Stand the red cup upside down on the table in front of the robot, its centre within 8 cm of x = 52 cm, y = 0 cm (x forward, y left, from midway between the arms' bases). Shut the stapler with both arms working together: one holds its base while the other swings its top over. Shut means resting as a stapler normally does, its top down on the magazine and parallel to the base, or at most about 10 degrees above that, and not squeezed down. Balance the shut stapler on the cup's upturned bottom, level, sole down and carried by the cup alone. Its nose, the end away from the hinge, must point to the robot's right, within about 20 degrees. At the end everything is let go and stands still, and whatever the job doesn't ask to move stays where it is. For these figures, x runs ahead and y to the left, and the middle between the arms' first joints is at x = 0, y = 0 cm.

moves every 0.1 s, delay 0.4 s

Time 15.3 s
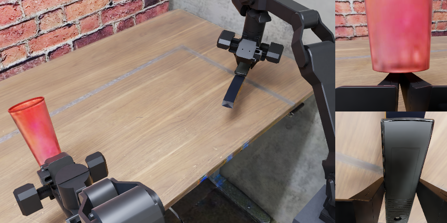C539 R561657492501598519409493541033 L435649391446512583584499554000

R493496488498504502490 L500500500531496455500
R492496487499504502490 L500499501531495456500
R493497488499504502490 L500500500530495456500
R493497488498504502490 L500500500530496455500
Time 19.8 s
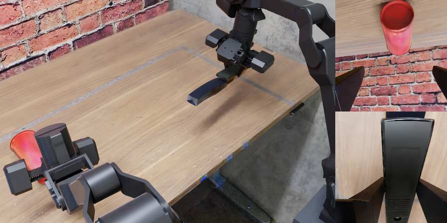C539 R547648470495599511424489564033 L429652397448546572417492445086

L497505503494499495500
L497507503493499494500
L497506503493499494500
L497505503494499495500
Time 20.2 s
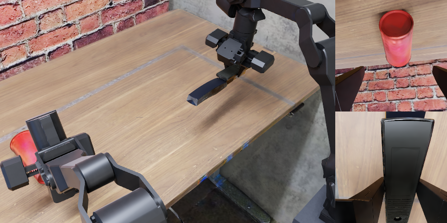C539 R547648470495599511424489564033 L427655398452559565417493445086

L498504502495500496500
L499504502495500496500
L498504502495499496500
L498504502494499496500
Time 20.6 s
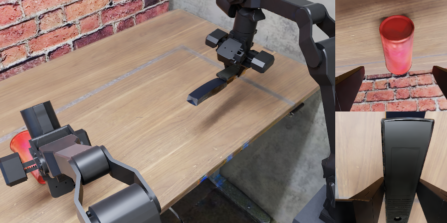C539 R547648470495599511424489564033 L426657400456567559417494445086

L498505502494499496500
L498504502494499496500
L499503501496500497500
L499503501495500496500
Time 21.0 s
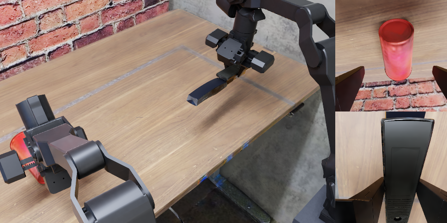C539 R547648470495599511424489564033 L425658401459574554417494444086

L498504502494499495500
L499505502493499495500
L499505502494499495500
L499504501494499496500
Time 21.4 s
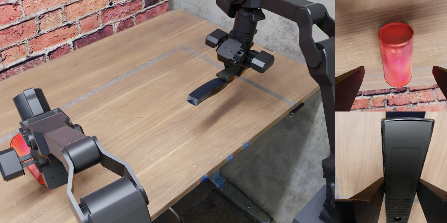C539 R547648470495599511424489564033 L424659401462579548418494444086

L499502500497500498500
hold
hold
hold
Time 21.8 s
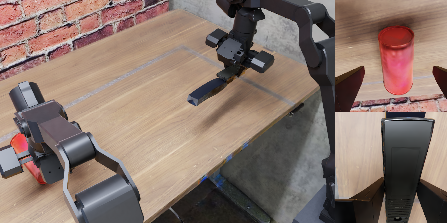C539 R547648470495599511424489564033 L423661402467586540418494443086

hold
hold
hold
hold
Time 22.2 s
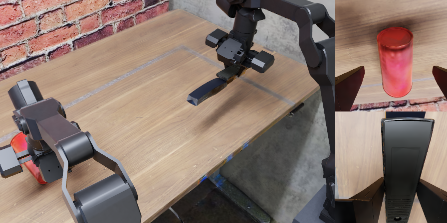C539 R547648470495599511424489564033 L423661402467587538418494443086

hold
L498505503
L496509505
L496512506
L496509506
L497509505
L498504503
L498505503
L498505504
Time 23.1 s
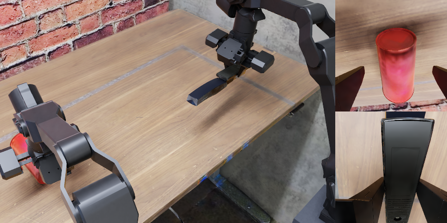C539 R547648470495599511424489564033 L422665403468587538418494443086

L497506503
L497505503
L498505503
L498504503
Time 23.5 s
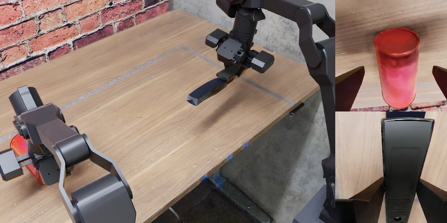C539 R547648470495599511424489564033 L421667405468587538418494443086

L498504502
L498504502
L498503503
L499504503
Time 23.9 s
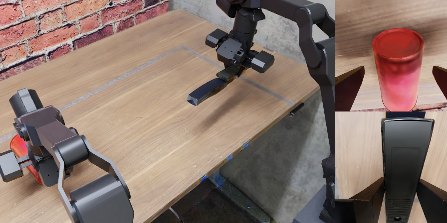C539 R547648470495599511424489564033 L420670406468587538418494443086

L499503502
L499504501
L499503502
L498503502
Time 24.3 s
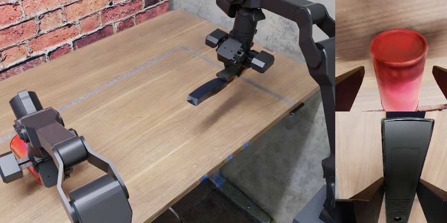C539 R547648470495599511424489564033 L419671407468587538418494443086

L499503503
L498504502
L498504502
L499502502500499499460
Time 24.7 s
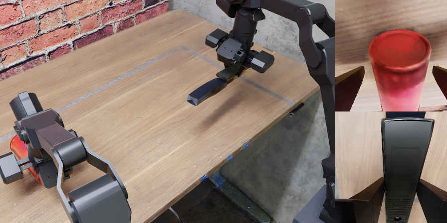C539 R547648470495599511424489564033 L419673407468587538418494443086

L500500501500499499460
L500499501500500500460
L500500500500500500460
L500500500500500500460
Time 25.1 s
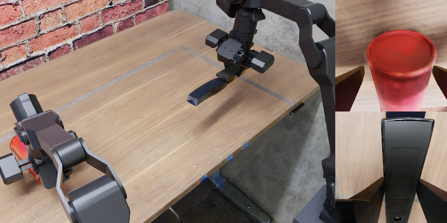C539 R547648470495599511424489564033 L419674408468587538418494443078

L500500500500500500460
hold
hold
hold
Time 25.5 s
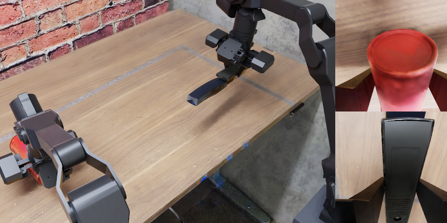C539 R547648470495599511424489564033 L419674408468587538418495443055

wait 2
L501494500
L502489499
L502484500
L501488500
L502488500
L502486499
L502484499
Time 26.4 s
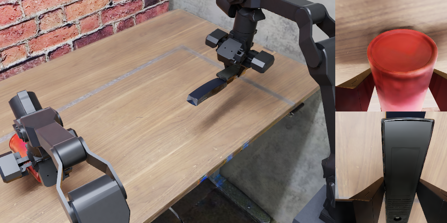C539 R547648470495599511424489564033 L419673408468587537418495443055

L501487500
L500493500
L500498500
hold
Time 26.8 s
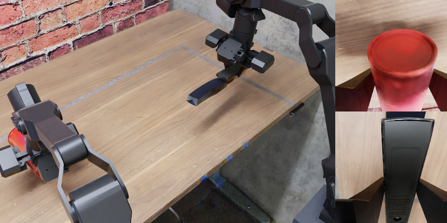C539 R547648470495599511424489564033 L420667407468587538418495443055

hold
hold
hold
R498498495499502501490 L504498501499508504490
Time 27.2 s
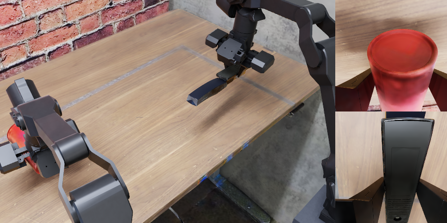C539 R547648470495599511424489564033 L420665407468587538418495443055

R494497491499504502490 L508495502497515508490
R493496490500505503490 L510494502497519511490
R494496490500505503490 L511494502497518510490
R494496490499505503490 L511495502497518510490
R494496489499505502490 L510495501496517511490
R493495490499505502490 L511494502497517511490
R494496489499504502490 L510495502497517511490
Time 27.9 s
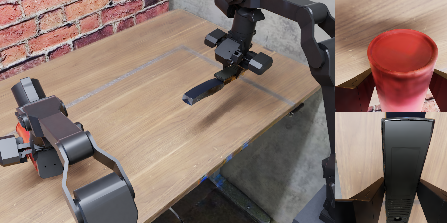C539 R545647467494599511428488568033 L423663408467585541410485460055

R494495490499505503490 L510495502497517511490
R494497489499505503490 L510495502496517511490
R493496490499505503490 L510494501497517511490
R494496490499504502490 L511493502497517512490
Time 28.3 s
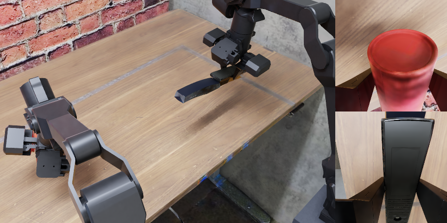C539 R543645463492599511433486573033 L427660409466582546406470484055

R493496490499504502490 L510494502497517512490
R494496489499505502490 L511494502497517512490
R494496489499505502490 L510494502497516513490
R493496490499505503490 L510495502496516513490
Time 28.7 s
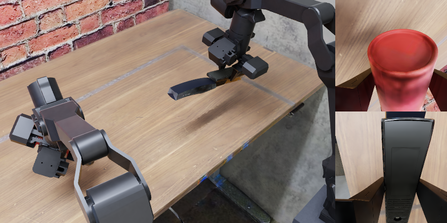C539 R540643459489599510438485577033 L431658409466579551410456508054

R494496491499505503490 L511495502496516513490
R494495490498504502490 L510495501497516513490
R493495490498504502490 L511496502497516513490
R493495489498505502490 L511495502497516513490
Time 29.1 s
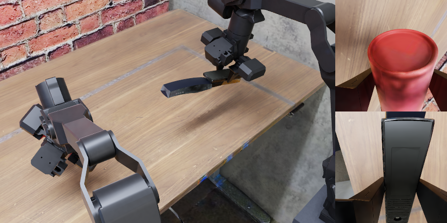C539 R538641455487599510443484581033 L434656410466576555421445527054

R493495489499505503490 L511496501497516513490
R494496490499505503490 L511495502497516513490
R494496490498504502490 L510496502497515514490
R494496490498504502490 L510496502497515514490
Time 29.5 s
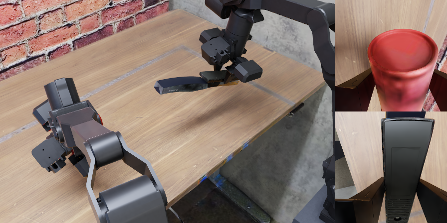C539 R535639451485598509450485585033 L439654411466572561443433548054

R494495490499505502490 L511497501497515514490
R493495490498505502490 L511496502497514514490
R493495490498505502490 L511497502497514515490
R494495490498504503490 L510497502497514515490
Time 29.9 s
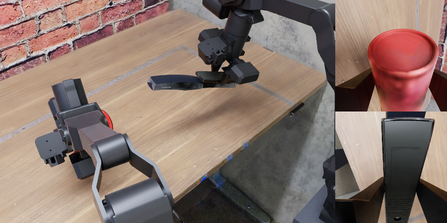C539 R533638447482598508456485588033 L443652412467568565468427560054

R494496489498504503490 L510498501497514515490
R494496489498504502490 L510497501497514515490
R494496490498505502490 L511497502497514515490
R493496490498505502490 L511498502497514515490
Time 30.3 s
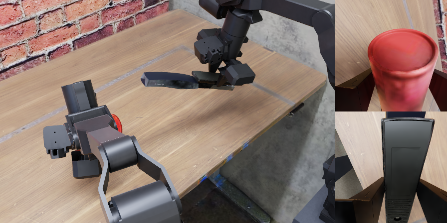C539 R530636443480598507462486592033 L448650412469565570496426567054

R494496490498504502490 L511498502498513516490
R493496490498504502490 L511498502498513516490
R494496489497504502490 L511499502498513516490
R494496489497505502490 L510500501498513516490
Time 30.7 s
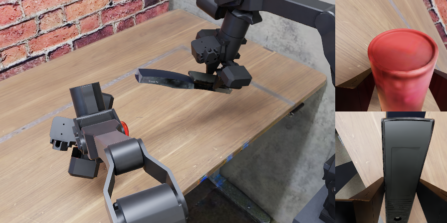C539 R527634439478597506468487594033 L452649413470561573524431568054

R494495490498504502490 L511500501498513516490
R494495490498505502490 L511500502498512517490
R493495489497505502490 L511500502498512517490
R493496489497504502490 L511500502498512516490
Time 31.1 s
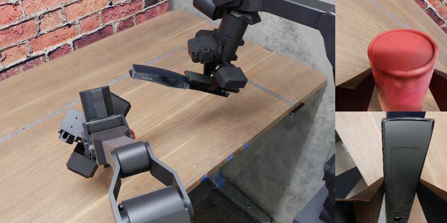C539 R525632435476597505475489596033 L456649414471557577551441562054

R496497494 L506500501498507510490
R497497495499502501490 L505501500499506509490
R496497494498503501490 L507501501499507511490
R495496494498503501490 L507502501499508511490
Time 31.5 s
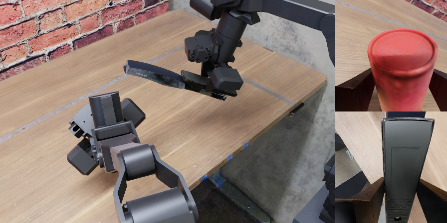C539 R522630431474596503481492598033 L461649414473552581573456553054

R496497494499503501490 L506501501499507510490
R497498494499502501490 L506501501499506509490
R497498495498502501490 L506501501499506510490
R497498495 L505501501500505508490
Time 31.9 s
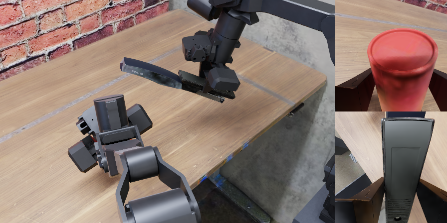C539 R520629428473596502485493599033 L464649414474550583584469545054

R497497495499502501490 L505501501500504507490
R498498496 L504502501499504507490
R498498497499502501490 L504501501499504507490
R498499497 L504502501499504507490
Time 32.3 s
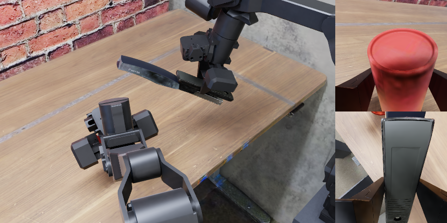C539 R519628426472596501488495599033 L466650415476548584591480537054

R497498496499501501490 L504501501500504506490
R498499497 L503502500500503505490
R498499497499502500490 L503503500499503505490
R498497497 L503502501500503506490
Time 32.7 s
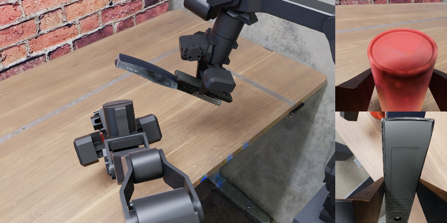C539 R518628425471596501490496599033 L468650415476546586594489532054

R498498496499502501490 L504502501500504506490
R498499497 L503502500499504506490
R498499497499502501490 L504502500499504507490
R498498497 L504502500500503506490
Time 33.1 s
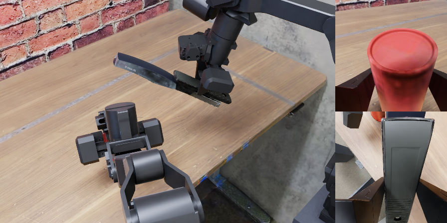C539 R517627423470596500492497600033 L469651415477545586596496528054

R498498498 L503502501500502503490
hold
hold
hold
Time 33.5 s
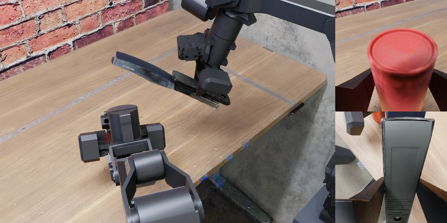C539 R516627422470595500495498600033 L470652415478543587597505522054

hold
hold
hold
hold
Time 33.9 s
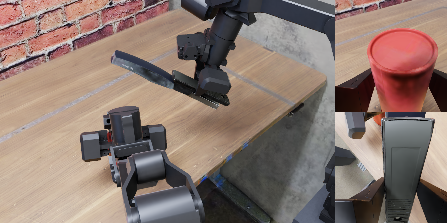C539 R516626422469595500495498600033 L471652415478543588597506521054

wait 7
L500502499
L500504499
L500505499
L500505500
L500506500
L500505500
L500505499
L499504499
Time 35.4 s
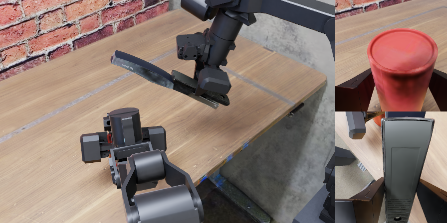C539 R516626422469595500495498600033 L471653415478543588597506521054

L500505499
L501503500
L500503499
L500502500500500500532
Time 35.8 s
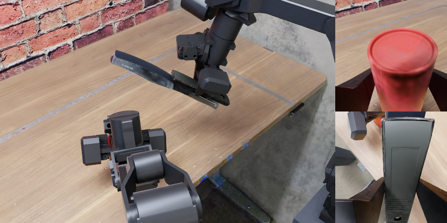C539 R516626422469595500495498600033 L471655415478543588597506521054

L500501500500500500532
L500500500500500500530
L499500499500499500509
hold
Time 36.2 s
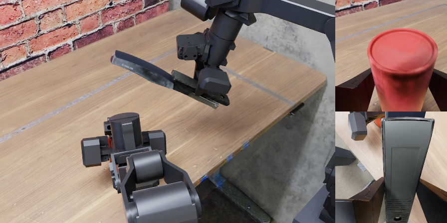C539 R516626422469595500495498600033 L471656415478543588597506521054

hold
hold
hold
hold
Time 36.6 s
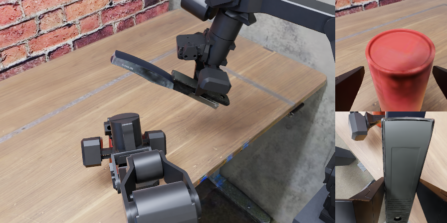C539 R516626422469595500495498600033 L471656415478542588597507521086

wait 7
L501496497
L501489495
L502488493
L502488492
L502487492
L501491495
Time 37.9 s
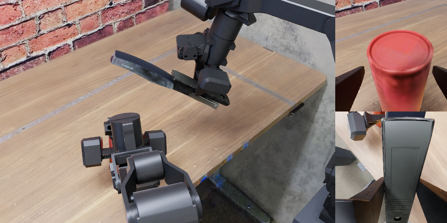C539 R516626422469595500495498600033 L471655414478542588597507522086

L501492495
L502489494
L503487493
L502487493
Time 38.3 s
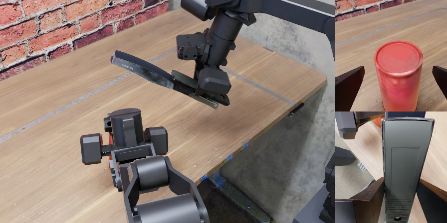C539 R516626422469595500495498600033 L472650412478542588597507522086

L501488492
L501491495
L501491496502498494492
L502489496504497489492
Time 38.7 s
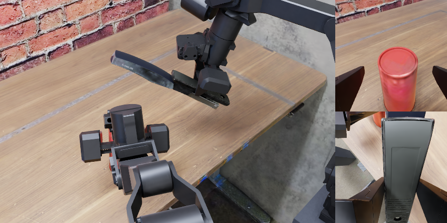C539 R516626422469595500495498600033 L472645409478542588597507522086

L502488496505496489500
L502489495505496489494
L502488495505496487492
L502488496505496488500
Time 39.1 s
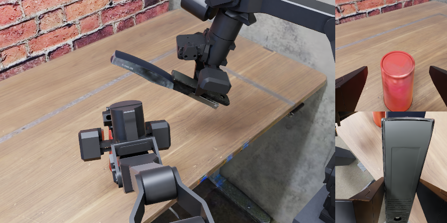C539 R516626422469595500495498600033 L473641407478542588597502524078

L502488496505496489494
L502487495506496488492
L502489496505497489500
L502489496505497488494
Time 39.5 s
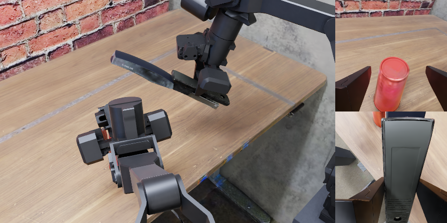C539 R516626422469595500495498600033 L473636405479539590594484529070

L501488495505496487492
L502490496505497489500
L502489496505497488493
L502488495505497486491
